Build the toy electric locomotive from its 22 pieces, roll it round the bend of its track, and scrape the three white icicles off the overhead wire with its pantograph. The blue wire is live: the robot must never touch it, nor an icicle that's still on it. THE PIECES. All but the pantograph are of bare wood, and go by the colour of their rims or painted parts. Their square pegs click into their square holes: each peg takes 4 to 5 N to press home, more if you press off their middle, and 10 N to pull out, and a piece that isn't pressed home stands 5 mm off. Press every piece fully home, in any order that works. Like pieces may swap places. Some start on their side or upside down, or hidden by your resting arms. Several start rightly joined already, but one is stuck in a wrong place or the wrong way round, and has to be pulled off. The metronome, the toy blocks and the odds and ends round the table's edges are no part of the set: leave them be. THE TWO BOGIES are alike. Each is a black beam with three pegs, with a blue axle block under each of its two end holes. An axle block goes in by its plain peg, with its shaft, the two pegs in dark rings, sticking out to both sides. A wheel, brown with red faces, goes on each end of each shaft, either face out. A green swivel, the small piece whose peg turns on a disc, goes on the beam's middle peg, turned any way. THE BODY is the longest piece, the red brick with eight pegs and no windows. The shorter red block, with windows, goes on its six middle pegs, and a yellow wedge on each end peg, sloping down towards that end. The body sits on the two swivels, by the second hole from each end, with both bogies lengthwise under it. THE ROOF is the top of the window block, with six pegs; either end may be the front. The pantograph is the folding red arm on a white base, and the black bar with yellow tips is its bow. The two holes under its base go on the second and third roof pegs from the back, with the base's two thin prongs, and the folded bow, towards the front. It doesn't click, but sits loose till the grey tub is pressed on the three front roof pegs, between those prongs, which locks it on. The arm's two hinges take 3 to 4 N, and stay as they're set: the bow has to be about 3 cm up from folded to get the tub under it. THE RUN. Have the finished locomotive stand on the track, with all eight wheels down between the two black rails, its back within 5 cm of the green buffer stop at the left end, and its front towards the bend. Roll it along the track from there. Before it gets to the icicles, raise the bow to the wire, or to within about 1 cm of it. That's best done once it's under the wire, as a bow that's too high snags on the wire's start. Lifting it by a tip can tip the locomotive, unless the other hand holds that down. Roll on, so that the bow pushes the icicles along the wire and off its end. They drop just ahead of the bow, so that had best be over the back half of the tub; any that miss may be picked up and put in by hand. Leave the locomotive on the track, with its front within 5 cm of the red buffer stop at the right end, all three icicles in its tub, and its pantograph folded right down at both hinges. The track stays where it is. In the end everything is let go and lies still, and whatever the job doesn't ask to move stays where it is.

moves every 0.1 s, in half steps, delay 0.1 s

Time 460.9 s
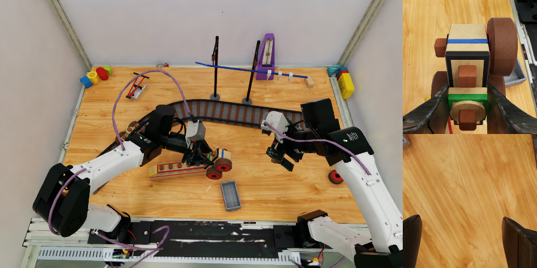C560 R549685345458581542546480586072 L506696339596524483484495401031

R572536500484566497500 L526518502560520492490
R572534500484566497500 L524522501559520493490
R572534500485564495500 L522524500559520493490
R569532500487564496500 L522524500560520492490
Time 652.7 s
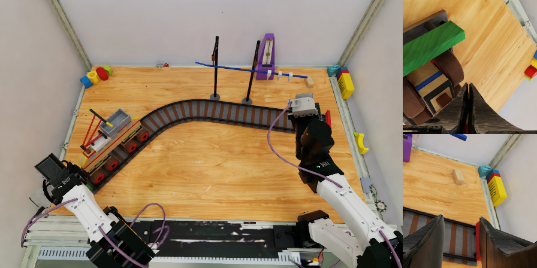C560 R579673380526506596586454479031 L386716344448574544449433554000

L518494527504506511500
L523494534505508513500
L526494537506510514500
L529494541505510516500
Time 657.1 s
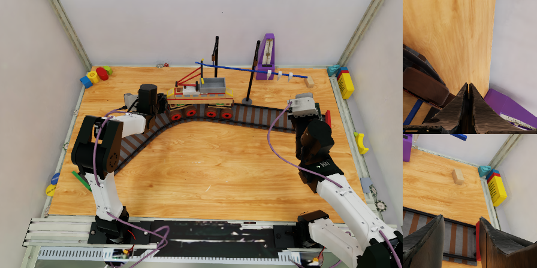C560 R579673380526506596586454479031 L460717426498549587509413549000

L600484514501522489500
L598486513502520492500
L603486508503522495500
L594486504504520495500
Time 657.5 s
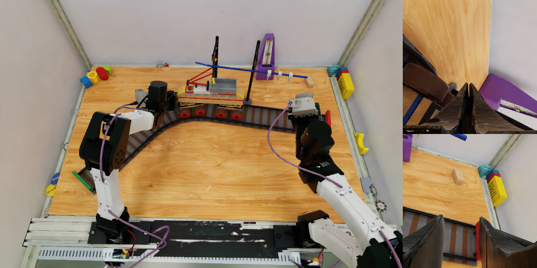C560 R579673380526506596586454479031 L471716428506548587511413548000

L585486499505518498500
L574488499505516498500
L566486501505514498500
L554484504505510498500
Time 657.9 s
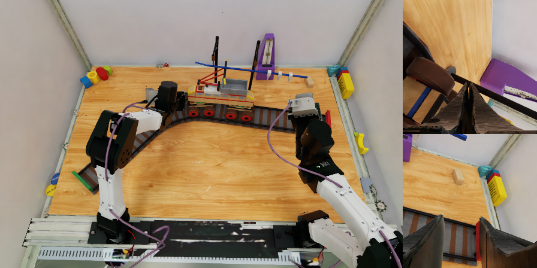C560 R579673380526506596586454479031 L481717428511548587514412546000

L549482504507510499500
L546480502507508499500
L546480502507510499500
L548480501507510499500
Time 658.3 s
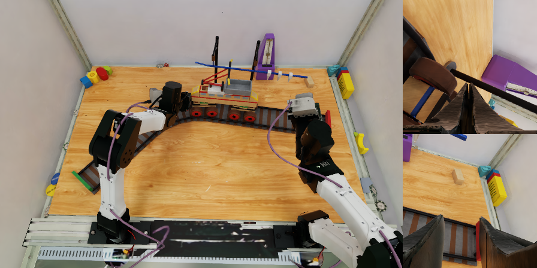C560 R579673380526506596586454479031 L484717427512547587515412546000

L553480501507512499500
L551480501507510499500
L543480503507510499500
L536480504509508500500
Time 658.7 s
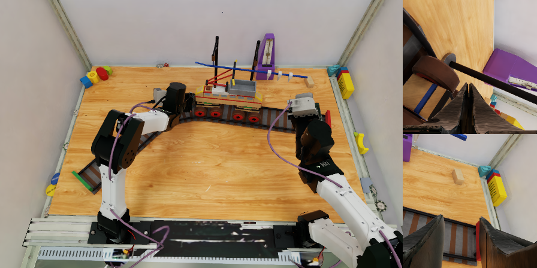C560 R579673380526506596586454479031 L488717426514547587516412545000

L528478507507508499500
L525480508507506499500
L525480508507506499500
L525480508507506499500
L525480508507506499500
L523478507507508499500
L524478505507508499500
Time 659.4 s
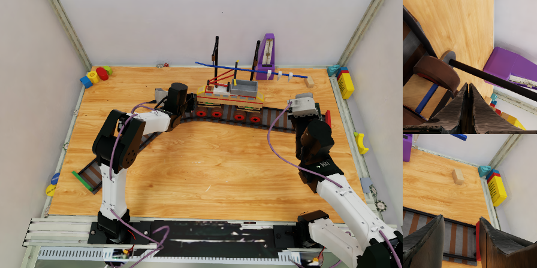C560 R579673380526506596586454479031 L489717426514546587517412544000

L524480505507508499500
L520480505505506498500
L517482506505506498500
L517482506505506498500
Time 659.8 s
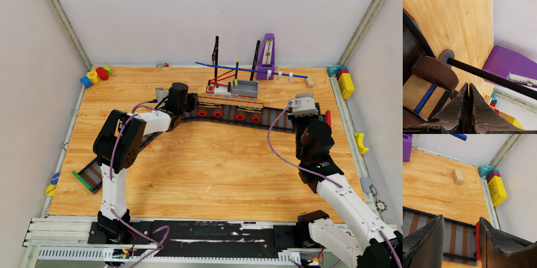C560 R579673380526506596586454479031 L490717427515546588517412543000

L518482504505506498500
L517482506505506498500
L518482504505506498500
L518482504505506498500
L518482504505506498500
L517482506505506498500
L518482504505506498500
L515484505505504498500
L514484503504504497500
L514484503504504497500
L514484503504504497500
L514484503504504497500
L514484503504504497500
L514486503
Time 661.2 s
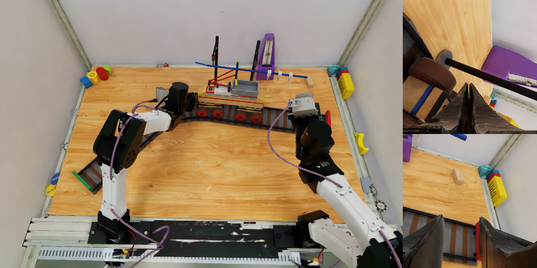C560 R579673380526506596586454479031 L491716427515545588517411543000

L511490501
L507496499
hold
hold
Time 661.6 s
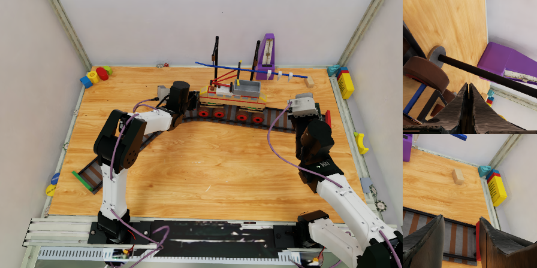C560 R579673380526506596586454479031 L492715427516544588517411541000

hold
L507502499502502501500
L515500496504504502500
L525502494505506503500
L532502494507506504500
L537502493506506505500
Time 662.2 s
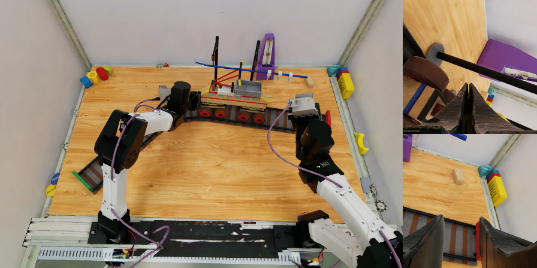C560 R579673380526506596586454479031 L494714427517543589518410540000

L537502493508506506500
L538502494510504507500
L538502494510504507500
L543504494510502507500
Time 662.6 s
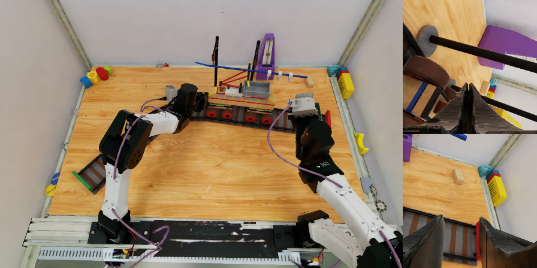C560 R579673380526506596586454479031 L502714425522539589521409535000

L546504493509502509500
L543504494509502509500
L540504495507500508500
L536504495505500507500
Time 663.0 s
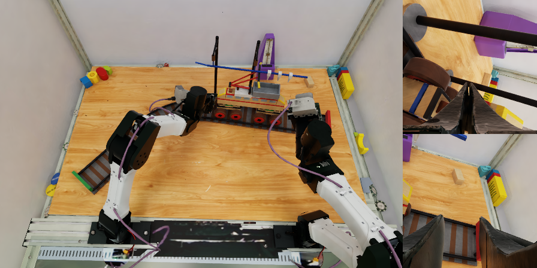C560 R579673380526506596586454479031 L511714423524536590524408530000

L532506498505498507500
L530506499505496507500
L528506498505496507500
L528508498504496506500
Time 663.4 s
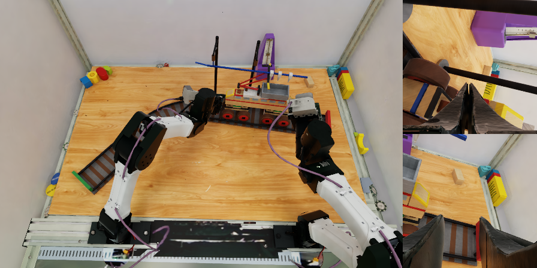C560 R579673380526506596586454479031 L518714422526533591526407527000

L529506496502496505500
L530508497502494505500
L530508497500492504500
L529512494497492505500
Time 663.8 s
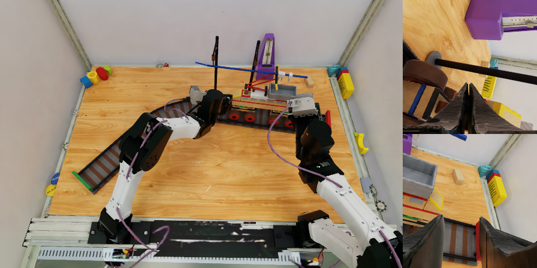C560 R579673380526506596586454479031 L525713421527531591527407524000

L528516494496492505500
L523518494496490505500
L520520496494490504500
L515520496494490504500
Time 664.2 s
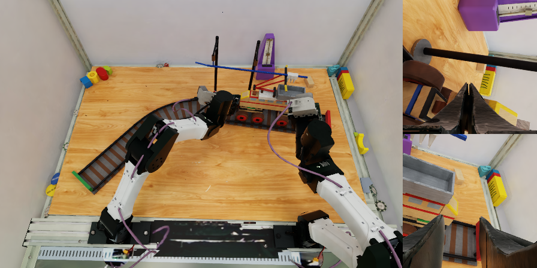C560 R579673380526506596586454479031 L532712420527530592527406522000

L513522497494490504500
L507522499494490504500
L505522498494488504500
L503522499494488504500
